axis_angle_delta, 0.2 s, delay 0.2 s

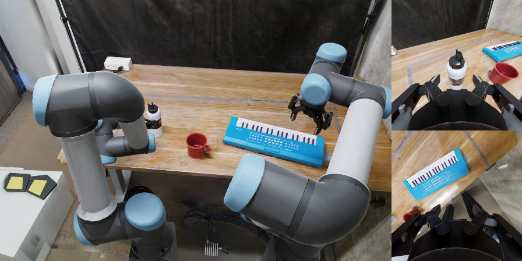R 323 -255 291, -2 1 -100, -67 -74 1, 85. L 468 347 139, 68 -47 -56, -57 -82 0, 85. Camera -444 61 1060, 68 6 -73, 8 -100 0

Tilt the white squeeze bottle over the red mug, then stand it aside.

right position: 0.0 0.0 0.0
left position: 3.5 -2.6 -2.8; rotation: -0.03 0.91 -0.41 0.1
